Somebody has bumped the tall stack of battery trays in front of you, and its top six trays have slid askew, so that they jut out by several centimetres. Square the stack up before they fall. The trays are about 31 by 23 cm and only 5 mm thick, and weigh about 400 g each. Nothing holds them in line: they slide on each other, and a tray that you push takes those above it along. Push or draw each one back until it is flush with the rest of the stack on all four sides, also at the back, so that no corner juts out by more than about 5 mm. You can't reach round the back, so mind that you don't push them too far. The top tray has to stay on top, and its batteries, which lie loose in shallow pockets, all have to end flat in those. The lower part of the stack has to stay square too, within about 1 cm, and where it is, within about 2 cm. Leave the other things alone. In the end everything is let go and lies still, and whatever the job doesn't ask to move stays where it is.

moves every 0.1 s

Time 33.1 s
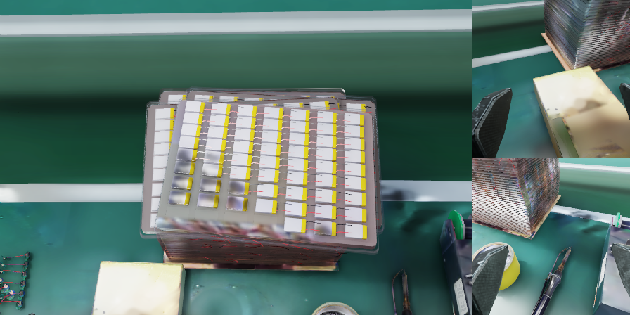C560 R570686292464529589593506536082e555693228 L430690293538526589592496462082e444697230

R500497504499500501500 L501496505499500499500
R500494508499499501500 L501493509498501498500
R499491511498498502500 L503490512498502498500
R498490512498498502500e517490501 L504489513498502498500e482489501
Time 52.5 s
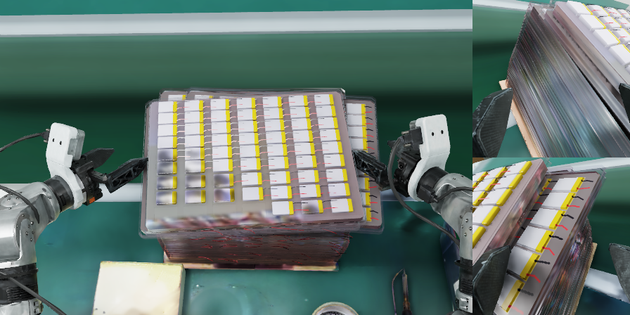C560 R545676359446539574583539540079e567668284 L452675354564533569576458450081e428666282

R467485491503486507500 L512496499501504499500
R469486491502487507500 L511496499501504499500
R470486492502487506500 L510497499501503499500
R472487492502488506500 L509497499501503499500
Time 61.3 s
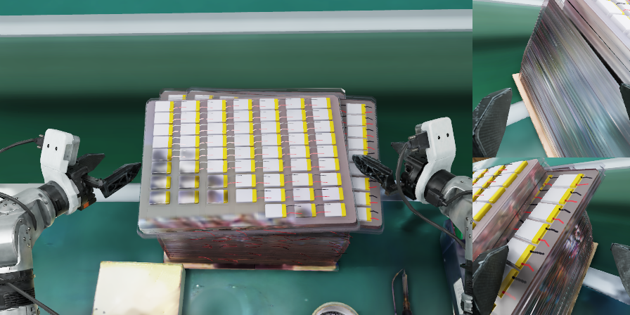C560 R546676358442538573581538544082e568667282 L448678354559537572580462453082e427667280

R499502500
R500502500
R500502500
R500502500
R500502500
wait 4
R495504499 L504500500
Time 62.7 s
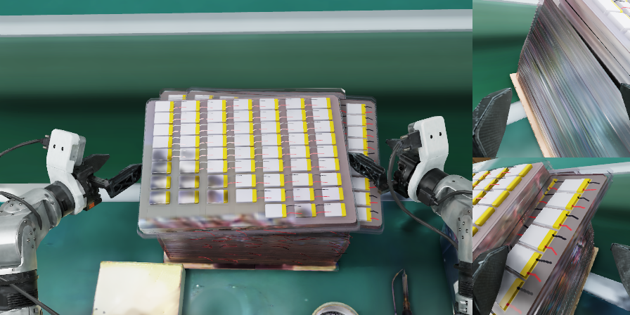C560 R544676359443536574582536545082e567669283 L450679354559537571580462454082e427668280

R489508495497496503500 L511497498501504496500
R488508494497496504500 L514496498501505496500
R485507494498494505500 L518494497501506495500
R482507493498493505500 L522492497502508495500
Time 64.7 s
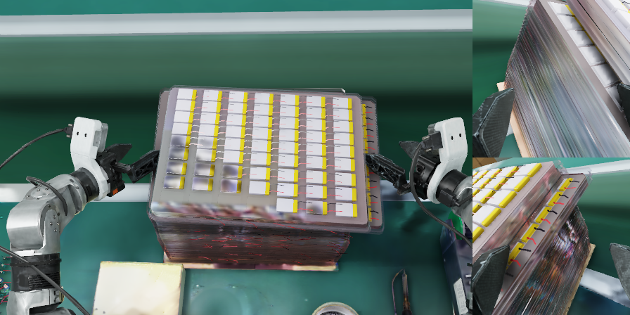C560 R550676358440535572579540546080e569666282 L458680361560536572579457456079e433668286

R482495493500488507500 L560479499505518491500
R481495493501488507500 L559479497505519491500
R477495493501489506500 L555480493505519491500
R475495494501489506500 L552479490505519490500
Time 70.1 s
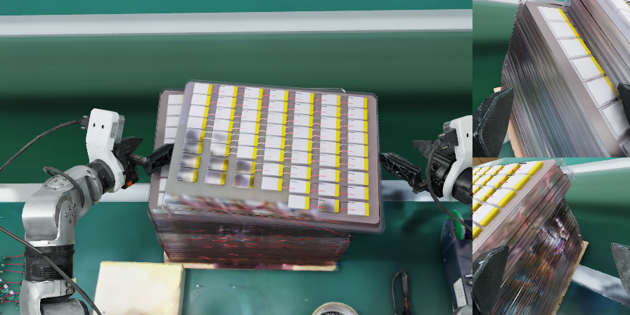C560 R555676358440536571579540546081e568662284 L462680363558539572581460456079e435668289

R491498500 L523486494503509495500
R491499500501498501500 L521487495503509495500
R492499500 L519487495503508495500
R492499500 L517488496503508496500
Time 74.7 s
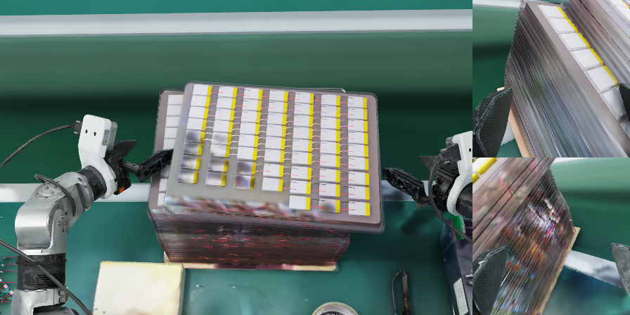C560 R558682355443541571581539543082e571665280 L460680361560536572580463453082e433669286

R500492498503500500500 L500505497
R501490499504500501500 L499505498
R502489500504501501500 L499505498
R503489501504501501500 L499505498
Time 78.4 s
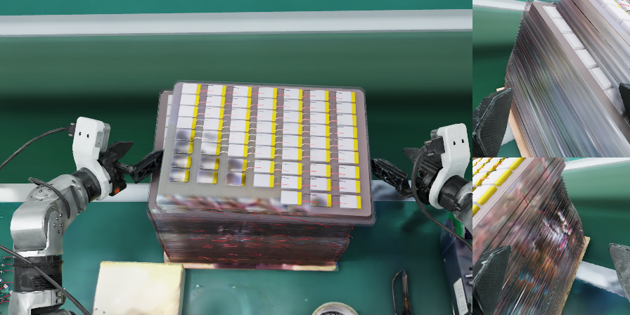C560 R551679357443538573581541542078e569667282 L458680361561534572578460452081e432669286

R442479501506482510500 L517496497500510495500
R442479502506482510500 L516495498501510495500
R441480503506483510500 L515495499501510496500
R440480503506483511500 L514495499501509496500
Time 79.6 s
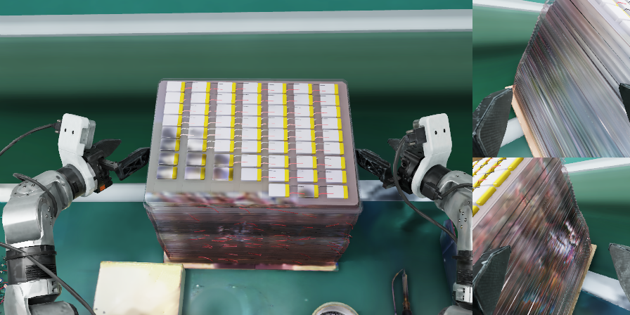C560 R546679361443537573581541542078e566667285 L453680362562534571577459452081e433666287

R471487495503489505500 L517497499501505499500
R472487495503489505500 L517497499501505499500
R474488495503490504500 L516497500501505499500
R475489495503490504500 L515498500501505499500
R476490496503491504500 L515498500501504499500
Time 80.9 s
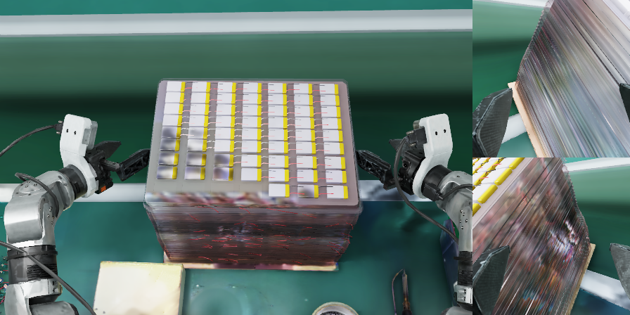C560 R547679361443538573581540543080e566666285 L453682362560537571579460454081e433666287

R491496498501496501500 L511495501502503499500
R491496498501496502500 L513493501503504499500
R490496498501496502500 L513492501503504498500
R490496498501496502500 L514491501503504498500
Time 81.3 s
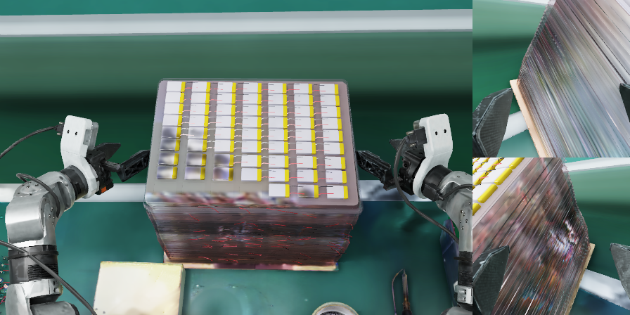C560 R547679361443538573581539543080e566666285 L452683362559538571580460455081e433666287

R490496498501496502500 L514491501504504498500
R490496498501496502500 L514491500504505498500
R490496499501496501500 L514489501504505497500
R491496499501496501500 L514489501504505497500
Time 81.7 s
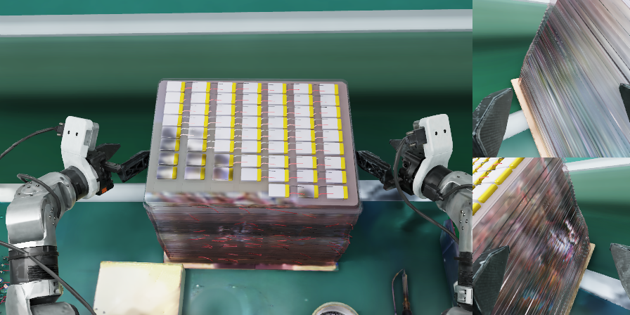C560 R547679361443538573581539543080e566667285 L452683362559539571580460456081e433666287

R491497499501496501500 L514489500504505497500
R491497499501496502500 L514489501504505497500
R492497499501497502500 L514489501504505497500
R492497500501497502500 L513490500504505497500
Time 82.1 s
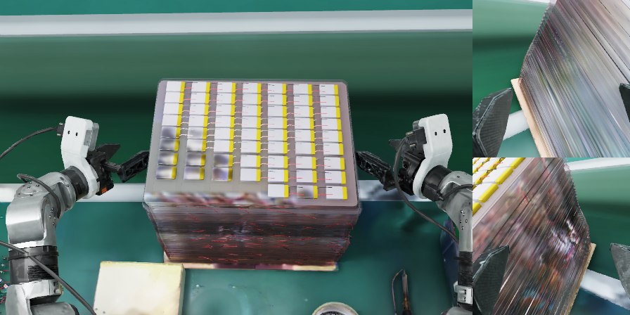C560 R546679361442538572581539544080e566666285 L452683362559539571580460456081e433666287

R492497500501497502500 L513489500504505497500
R492497500501497502500 L513489501504505497500
R492497500 L514490500503505497500
R493497500 L513490500503505497500
R493497500 L513489500503505498500
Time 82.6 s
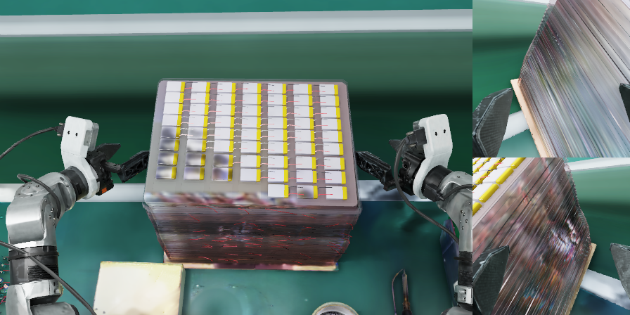C560 R546679361442538572581539544080e566666285 L452683362559539571580460455081e433666287

R492497500 L514490500503505498500
R490496499501497501500 L514490500503505497500
R488496499501497502500 L513489501503505497500
R486495499501496502500 L514490500503505497500
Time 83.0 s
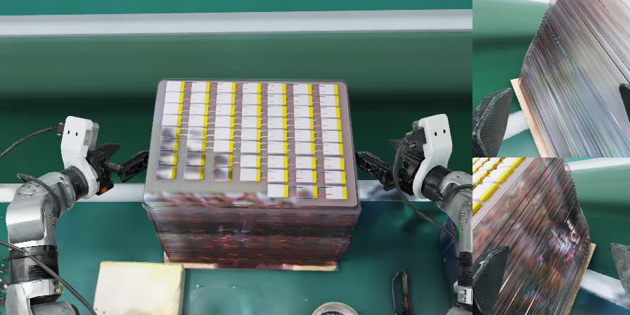C560 R546679361442538572581539544080e566667285 L452683362559539571580460455081e433666287

R484495498501495503500 L513490500504504497500
R484495498501495504500 L513489501504504498500
R482495498501495504500 L514489500503505497500
R482494498501495504500 L514490500503505497500
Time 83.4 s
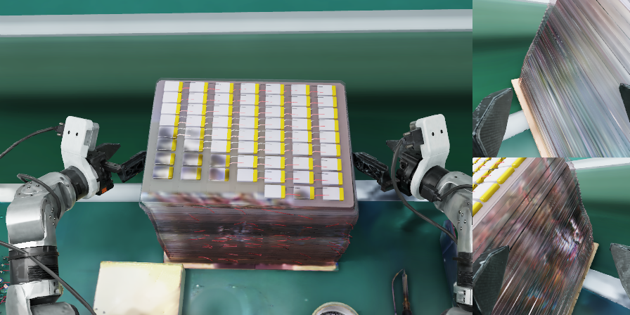C560 R545679360442538572580539545080e566667285 L452683362559539571580461455081e433666287

R483494499501495504500 L514490500503505497500
R483494499501495504500 L514489500503505497500
R484494499502495504500 L514489500503505497500
R486495499501496503500 L514490500503505497500
R489495499501497503500 L514490500504505497500
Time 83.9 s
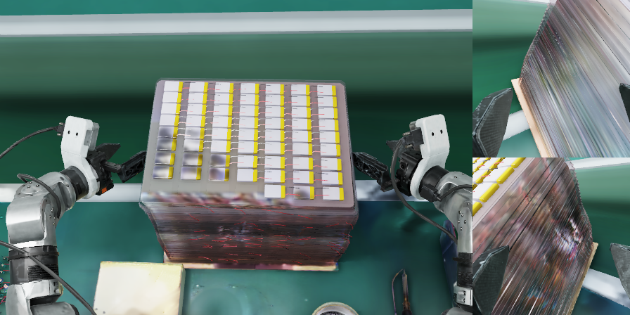C560 R545679360442539572581539544080e566667285 L452683362559539571580461455081e433666287

R490495499501497503500 L514489500504505497500
R491496500501497502500 L514489500503505497500
R493497500501498502500 L514490500503505497500
R495497500501498501500 L514490500503505497500
R496497500501499501500 L514489500503505497500
R496497500 L514490500503505497500
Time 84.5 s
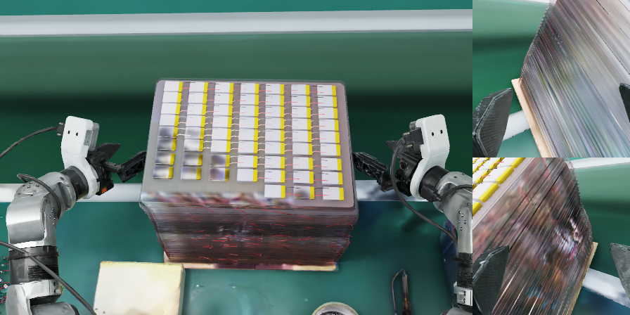C560 R545679360442539572581539544080e566667285 L452683362558539571580461455081e433666287

R496497500 L514490500503505497500
R496497500 L514490500503505497500
R496497500 L514490500503505497500
R496497500 L514490500503505497500
R496497500 L514489500503505497500
R496497500 L514490500503505497500
R496497500 L514490500503505497500
R496497500 L514490500503505497500
R496497500 L514489500503505497500
R496497500 L514490500503505497500
R496497500 L514490500503505497500
R496497500 L514490500503505497500
R498498500501499500500 L508492500503504497500
R500498500 L502494500503503498500
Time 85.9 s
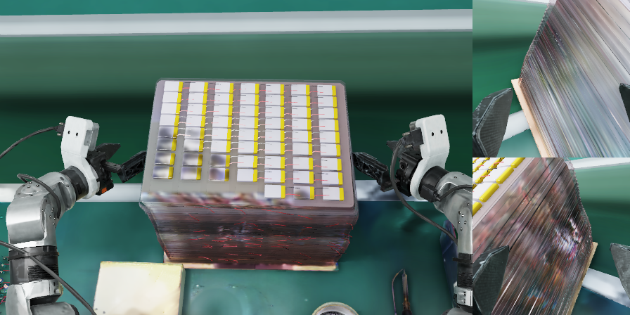C560 R545679360443539572581539544080e566667284 L452683362559539571580461455081e433666287

R502499500501501499500 L497496501503502499500
R504499500 L492498501503500500500
R504499500 L491497502503499501500
R506500500 L489491500504499501500
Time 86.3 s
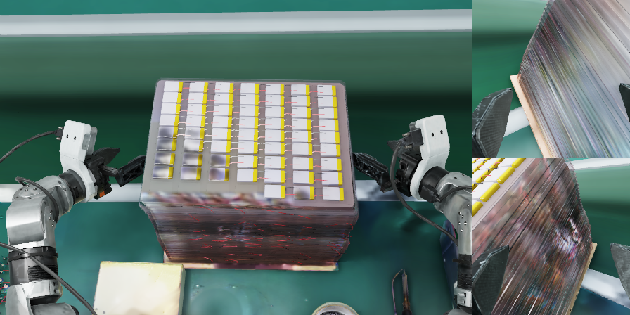C560 R545679360443539572581538544080e566667284 L451685361561539569579459454082e433666287

R508499500 L486488496504499501500
R510500500 L484486493504499501500
R511502501499503499500 L488485493505500500500
R512503502499503498500 L493482492505501499500
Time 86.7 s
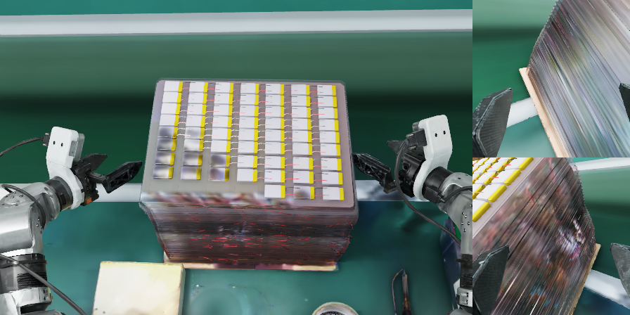C560 R545678359440537571579540546081e567667284 L446686358559541570580460456082e430666285

R513503502499504497500 L497481489505501498500
R515504503499504497500 L498480487505500499500
R517507503498505496500 L499480488506500499500
R518507503498506496500 L499478490506501499500
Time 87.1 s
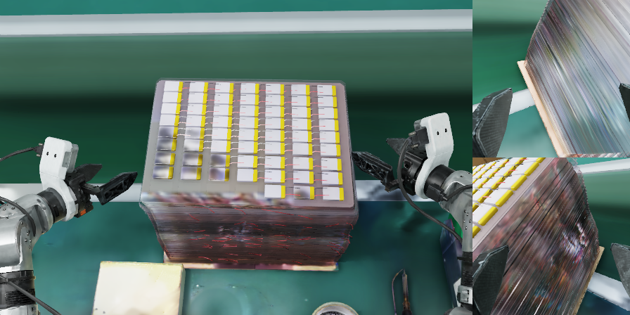C560 R545677359438535570577541548082e567666284 L445685353559541570580460456082e427668280

R518508502498506495500 L499479493506500498500
R517508502498506496500 L499481494505500499500
R516508502498506496500 L500482494505500499500
R516508503498506496500 L500482494505500499500
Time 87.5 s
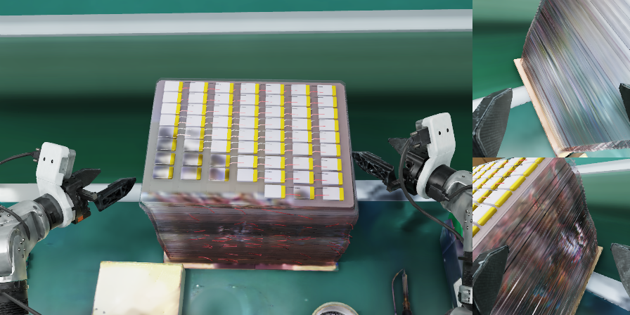C560 R546676359438535570578540548082e567666284 L446683350559541569580460455082e425668277

R516509503498506496500 L500483494505500499500
R516509502498506496500 L500483495506499499500
R512507502498504496500 L500483496506499499500
R508505501499502498500 L500482496506500499500
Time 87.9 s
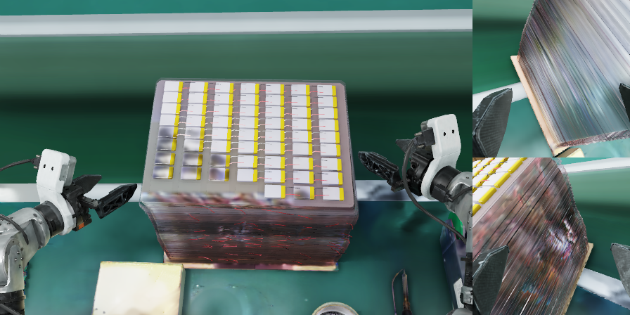C560 R549678360442538572581539544082e567665284 L446683347560540569580460455082e424669274

R505503500 L499481497505500499500
L498483497505499499500
L498485497505499499500
L498485498505499500500
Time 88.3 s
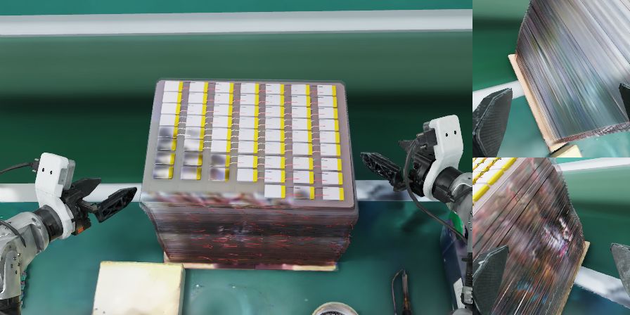C560 R550679360443538573581538544082e567665284 L447682345560540569579459455082e423669272

L499484499505499500500
L501484499505499500500
L501485499505499499500
L502485499505500499500
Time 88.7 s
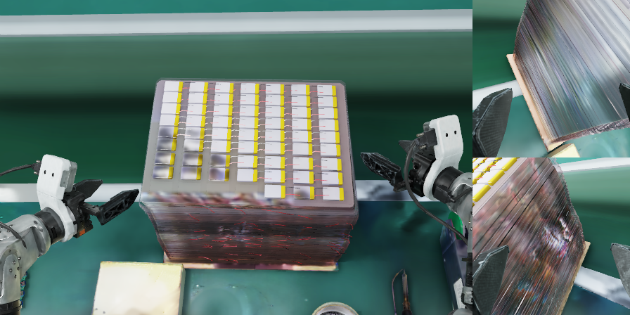C560 R550679360443538573581538544082e567665284 L448681344560540569580460455082e422669271

L501485499505500499500
L502485499505499499500
L501486500505499499500
L500486501505499499500
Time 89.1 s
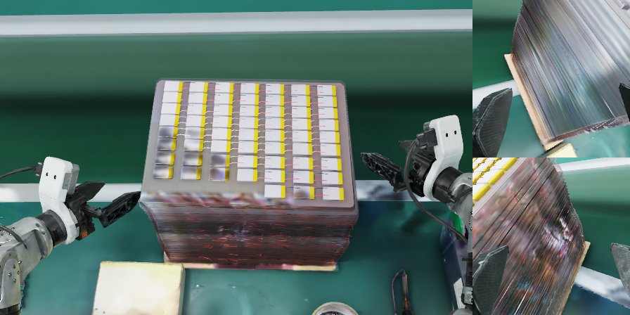C560 R550679360443538573581538544082e567665284 L449681343560540570580460455082e422670270

L499487502505499499500
L498488502504500499500
L498487503504500499500
L498488503504499499500
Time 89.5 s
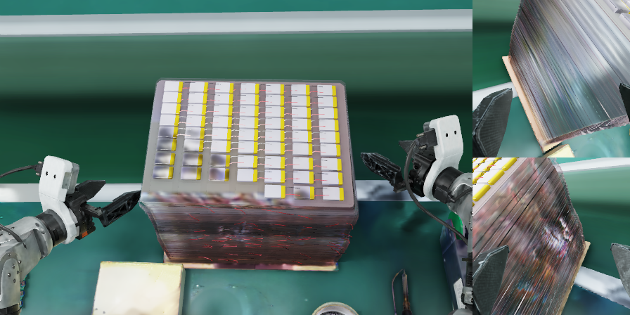C560 R550679360443538573581538544082e567665284 L449680343560539570579460454082e422670270

L497491503503499500500
L498492502503499500500
L500496500
L499498500
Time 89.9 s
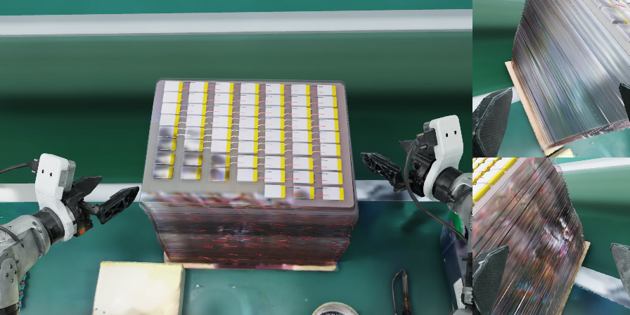C560 R550679360443538573581538544082e567665284 L448678343560537571580461454082e422669270

hold
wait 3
L502500500
L504500500
L505500500
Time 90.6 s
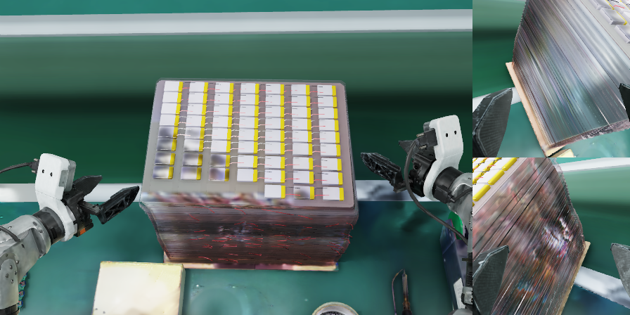C560 R550679360443538573581538544082e567665284 L449677343559537572580462454082e422669270

L506501499
L506501499
L506501499
L506501500
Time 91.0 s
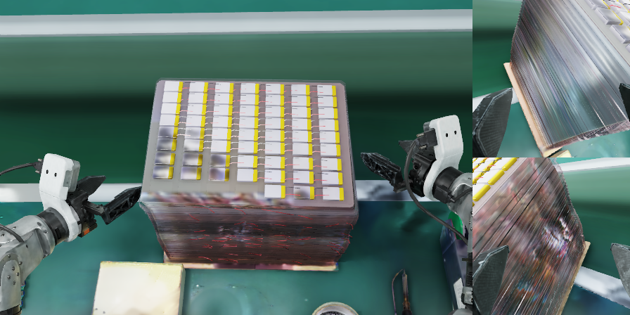C560 R550679360443538573581538544082e567665284 L450677343559537572580462454082e422670270

L506501500
L506500501
L506499501
L507498501
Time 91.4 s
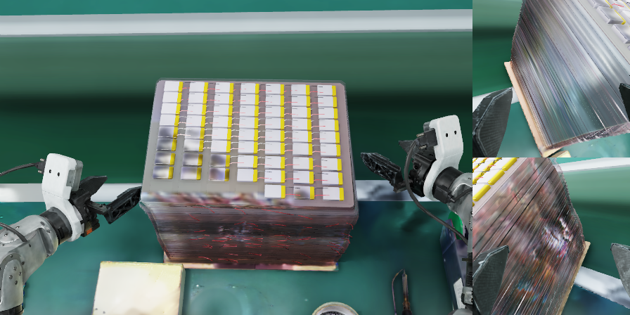C560 R550679360443538573581538544082e567665284 L451678343558538572581462455082e422670271

L509498501
L509498501
L510497501501503498500
L510497500501503498500
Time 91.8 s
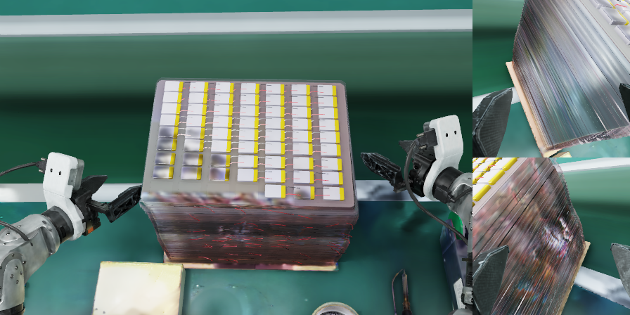C560 R550679360443538573581538544082e567665284 L451678344557539573582463456082e423670271

L510497500501503498500
L508498499501503498500
L506498499501503498500
L504499499501503497500
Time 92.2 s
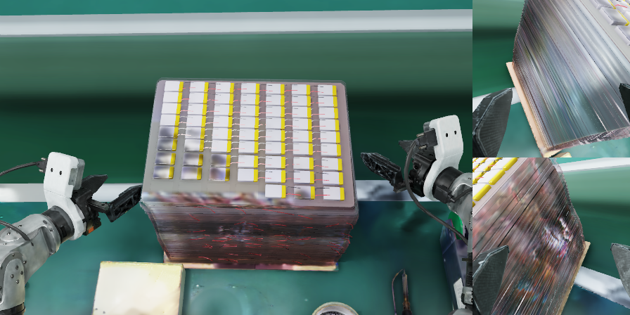C560 R550679360443538573581538544082e567665284 L451678344556539573582463456082e423670271

L503499499500503498500
L503499499500503498500
L503499499
L503499500
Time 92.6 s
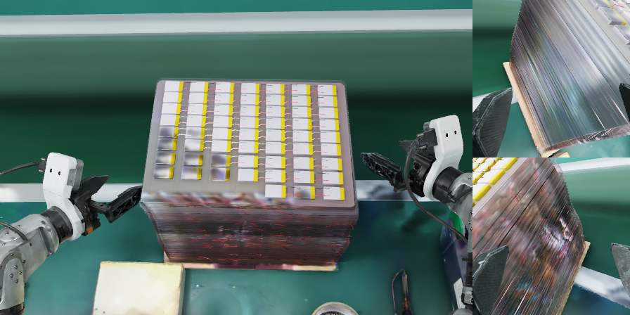C560 R550679360443538573581538544082e567665284 L451678344558538572580462455082e423670271

L503499500
L503499500
L503499500
L503499500
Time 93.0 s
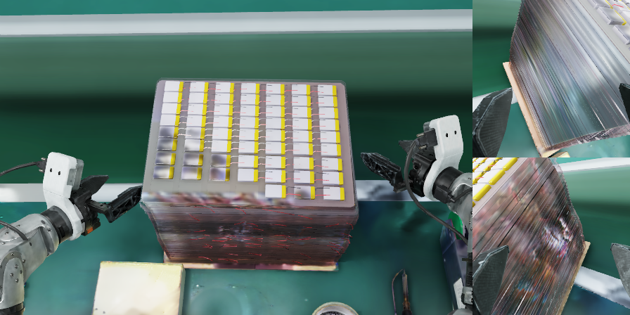C560 R550679360443538573581538544082e567665284 L451678344559538572580462455082e423670271

L503499500
L502499500
L502499500
L502499500
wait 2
L503499500
L505498500
L504498500
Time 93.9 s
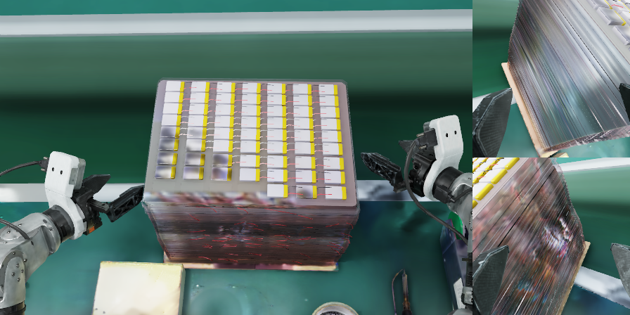C560 R550679360443538573581538544082e567665284 L452678344559538571580462454082e423670272

L505498500
L505498500
L506498501
L506498501
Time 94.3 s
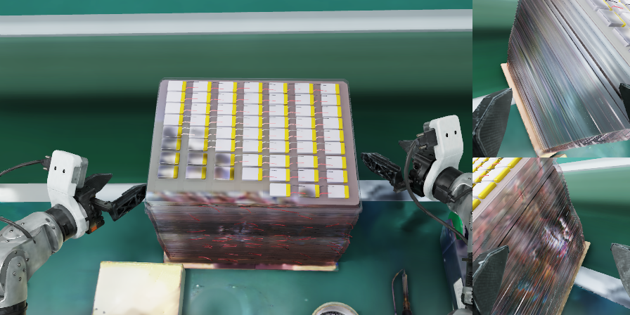C560 R550679360443538573581538544082e567665284 L453677344559538572580462454082e423671272

L505498500
L504499500
L501500499
L498501499
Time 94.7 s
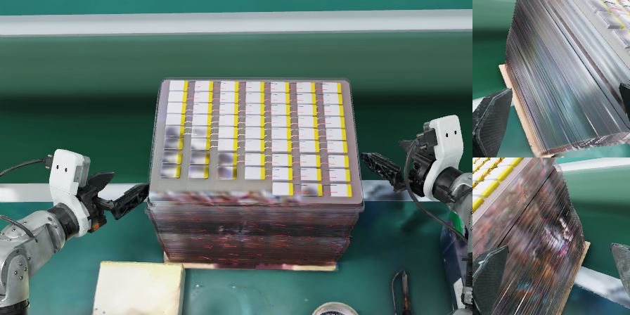C560 R550679360443538573581538544082e567665284 L453677344559537571580462454082e423671273

L496502499
L494502499
L493503500
L493503500
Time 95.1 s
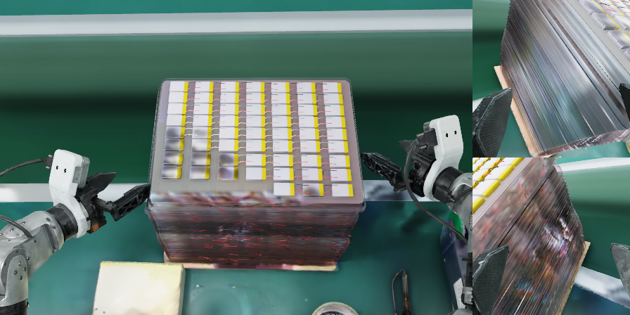C560 R550679360443538573581538544082e567665284 L454676344562536570578460452082e423671272

L493504501499497502500
L493504501499497502500
L493504500499497502500
L494504500499498502500
L495502501
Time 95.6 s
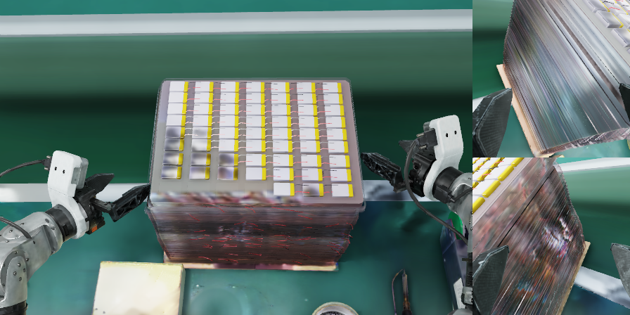C560 R550679360443538573581538544082e567665284 L453677344561536571579461452082e423671272

L497501501
L497502501
L498501500
hold
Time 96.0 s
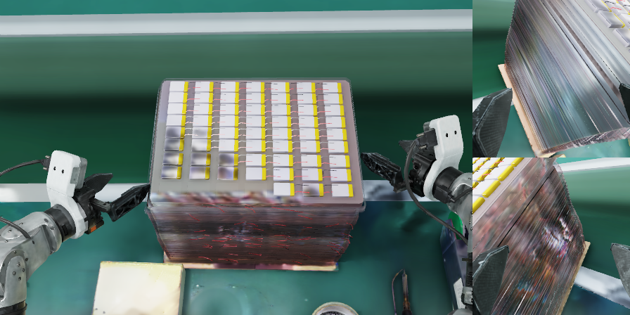C560 R550679360443538573581538544082e568665284 L453677344560537571579461453082e423670272

hold
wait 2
R501499496 L499500500
R501499492
R501498490 L499500500
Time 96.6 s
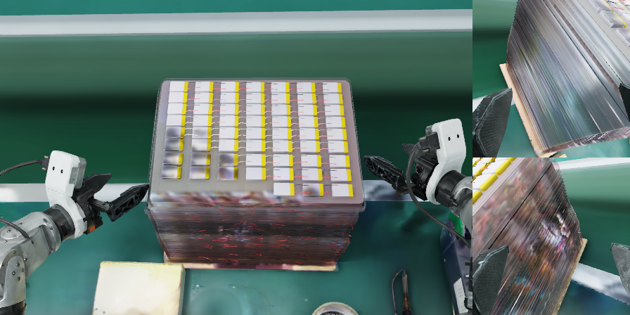C560 R551679359444539573582537543082e568666283 L452677344560537571579461453082e423670272

R498496490 L499499499
R498496493
R498496493
R498497493
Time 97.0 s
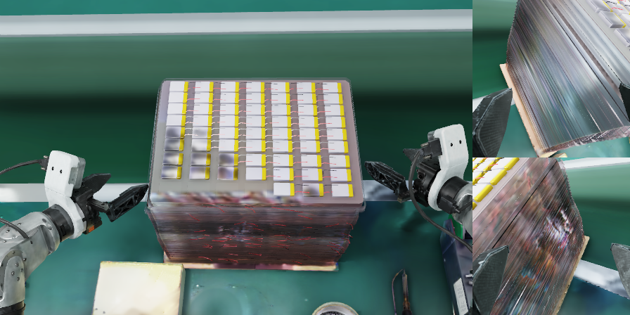C560 R551679355443539573582537544082e570667280 L452677344560537571579461453082e423670272

R498497492 L499500500
R497497493
R498497494
R498497494
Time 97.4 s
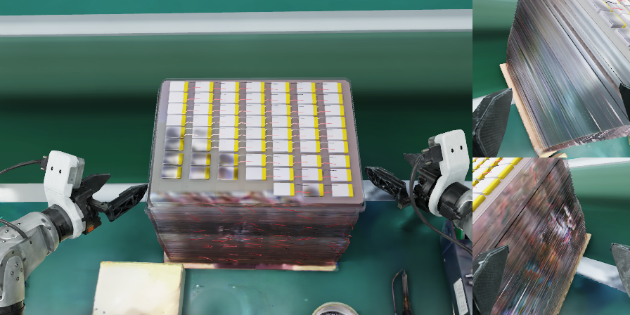C560 R551678353443539573582537544082e571668278 L452677344560537571579461453082e423670272

R499498494
R498498494 L499500500
R499498494
R498498494
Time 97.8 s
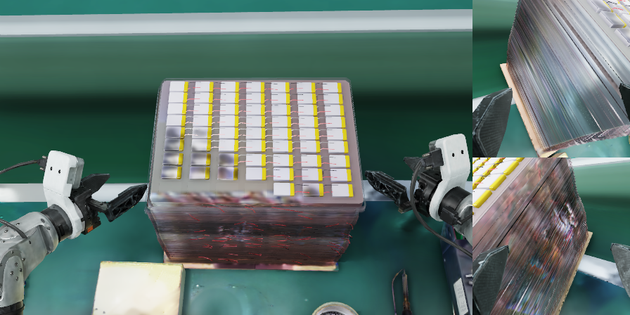C560 R551678351443539573582537544082e572669277 L451677344560537571579461453082e423670272

R498498495 L499500500
R496498495
R496498495
R496499496
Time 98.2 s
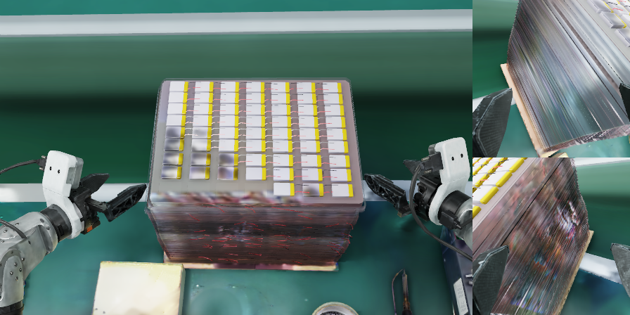C560 R550678350443539573582537544082e572670275 L451677344560537571579461453082e423670272

R496499497
R497500499
R498500499
R498501499
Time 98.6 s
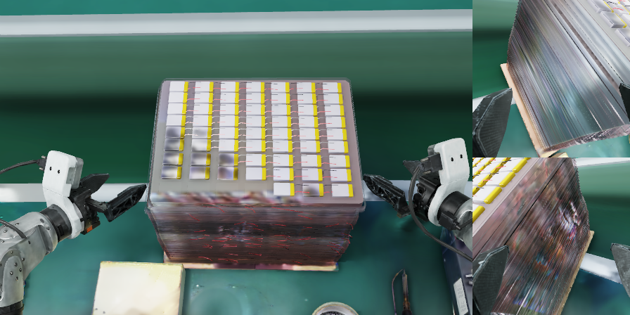C560 R550677350443538573582537544082e572670275 L451677344560537571579461453082e423670272

R498501499
hold
hold
hold
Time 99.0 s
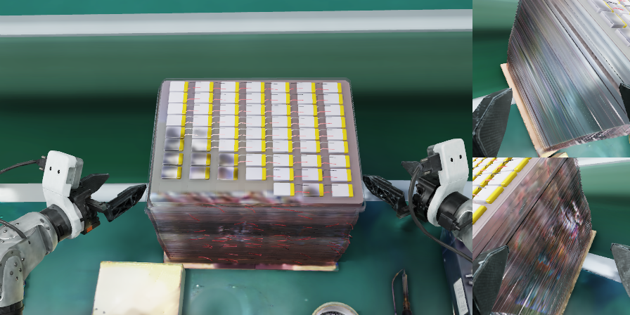C560 R549677349443538573581538544082e572670275 L451677344560537571579461453082e423670272

hold
R499501500
R497501500
R496500500
R495499500
R495499500
